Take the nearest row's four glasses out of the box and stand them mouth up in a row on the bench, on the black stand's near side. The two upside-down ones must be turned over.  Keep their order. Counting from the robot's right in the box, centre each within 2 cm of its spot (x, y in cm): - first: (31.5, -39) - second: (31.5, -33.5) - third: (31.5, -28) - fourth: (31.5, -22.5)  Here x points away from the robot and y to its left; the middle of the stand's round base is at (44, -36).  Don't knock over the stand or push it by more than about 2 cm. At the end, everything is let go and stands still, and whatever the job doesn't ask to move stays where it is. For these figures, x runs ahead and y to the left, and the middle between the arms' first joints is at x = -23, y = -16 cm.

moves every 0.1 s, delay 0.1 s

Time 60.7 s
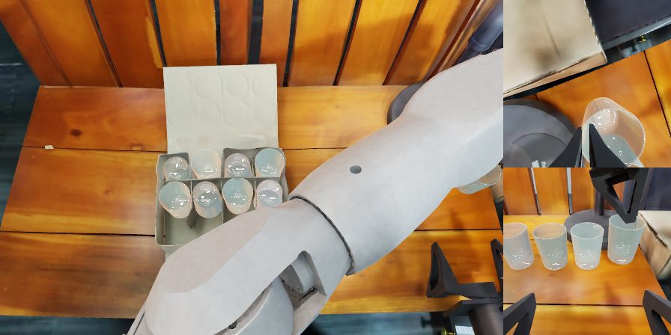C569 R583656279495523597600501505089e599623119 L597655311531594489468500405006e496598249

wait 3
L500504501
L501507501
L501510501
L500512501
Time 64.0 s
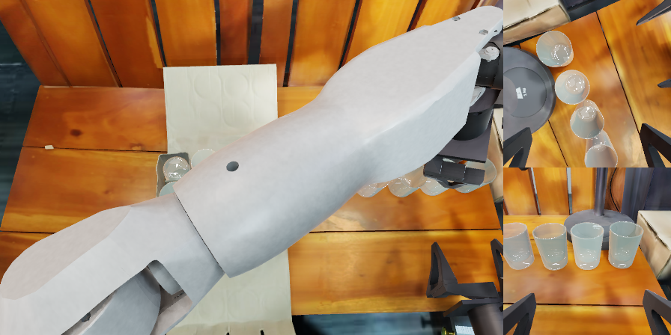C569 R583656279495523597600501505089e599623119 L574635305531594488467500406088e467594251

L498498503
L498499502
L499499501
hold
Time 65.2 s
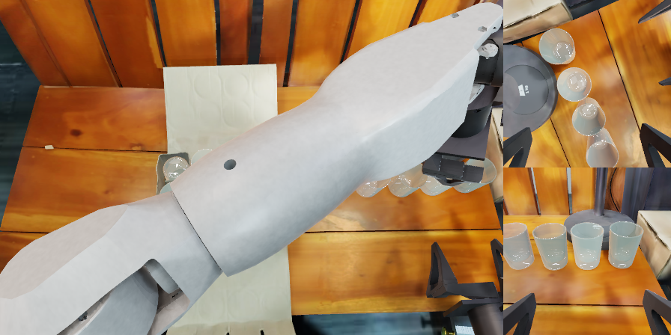C569 R583656279495523597600501505089e599623119 L573634306531594489467500406088e467594251

hold
hold
hold
hold
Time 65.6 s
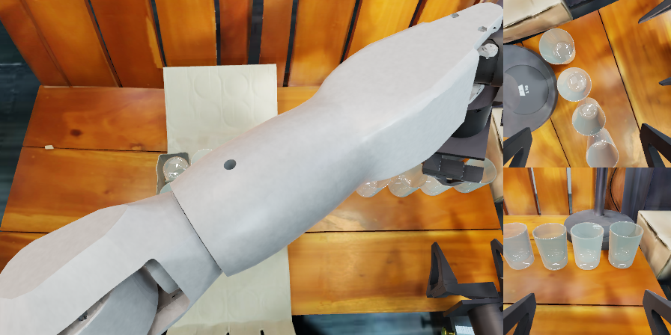C569 R583656279495523597600501505089e599623119 L573634306531594489467500406088e467594251

done
